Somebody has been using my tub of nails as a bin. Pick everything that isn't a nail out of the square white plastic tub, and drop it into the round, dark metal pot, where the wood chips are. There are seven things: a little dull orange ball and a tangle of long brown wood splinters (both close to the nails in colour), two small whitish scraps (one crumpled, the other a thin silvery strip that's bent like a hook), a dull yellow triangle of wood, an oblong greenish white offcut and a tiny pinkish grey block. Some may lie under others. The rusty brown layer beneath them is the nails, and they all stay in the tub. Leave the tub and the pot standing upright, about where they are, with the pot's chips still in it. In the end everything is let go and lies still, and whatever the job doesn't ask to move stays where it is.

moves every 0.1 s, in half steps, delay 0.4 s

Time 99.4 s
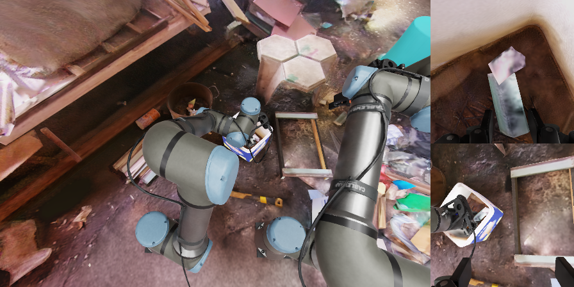C561 R606657369469591527594534495087 L540749390511599507539502408041

L500498500500500500473
L494498495500500502473
L489496493498500504473
L477494488495500508490
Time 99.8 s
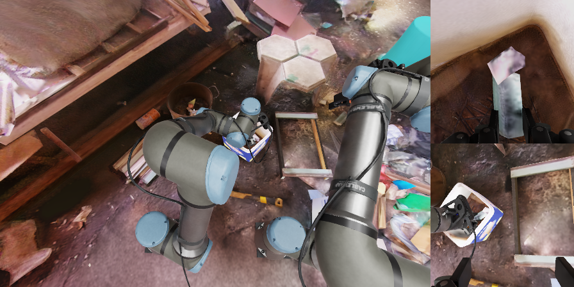C561 R606657369469591527594534495087 L540749390511599507539502408027

L470490483495502510490
L467470485495500510490
L471454487495500510490
L482428494495500508490
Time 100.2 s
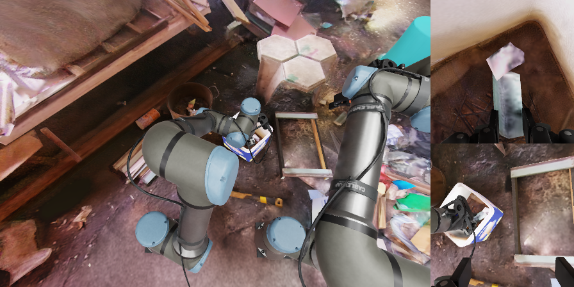C561 R606657369469591527594534495087 L539749389509599506539502408027

L492414499495500508490
L498396500
L498390500
L498394498
